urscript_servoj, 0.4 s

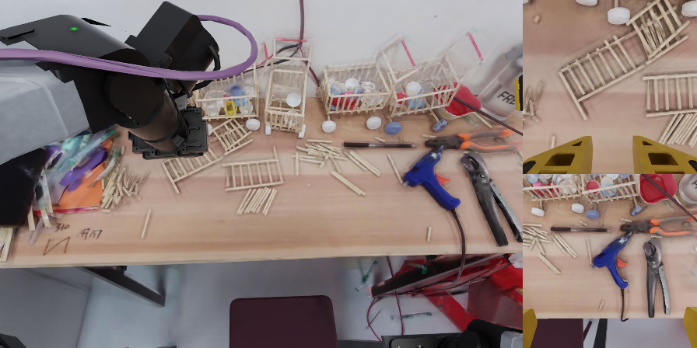R joints -13 77 97 -83 -6 -12, 276 -358 297, 46 0 -89, 0 -100 0, 93. L joints -37 98 83 -57 -11 -37, 323 110 146, 36 -3 -93, 3 -100 4, 21. Camera 53 5 544, 47 -4 -88, -4 -100 2
servoj([-0.2310, 1.3436, 1.6869, -1.4408, -0.1074, -0.2032]) # right
rq_move(0) # right
servoj([-0.6384, 1.7022, 1.4437, -0.9976, -0.1972, -0.6455]) # left
rq_move(196) # left

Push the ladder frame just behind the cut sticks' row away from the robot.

servoj([-0.7075, 1.8548, 1.4964, -0.8977, -0.2330, -0.7552]) # left
rq_move(228) # left
